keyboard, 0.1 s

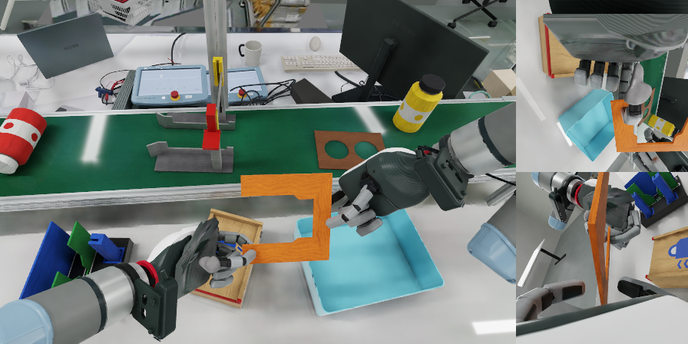R 153 502 243, -84 28 -47, -11 74 66, 33, tips -27 94 209, -25 146 211, -33 93 138, -54 91 136, -77 93 132. L 20 549 187, 100 -6 1, 3 72 70, 2, tips 4 119 189, 7 138 191, 21 107 130, 41 110 127, 63 116 119. Camera 825, 4 83 56, 100 -5 0

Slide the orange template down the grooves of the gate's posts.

R> a1 x2 L> x2
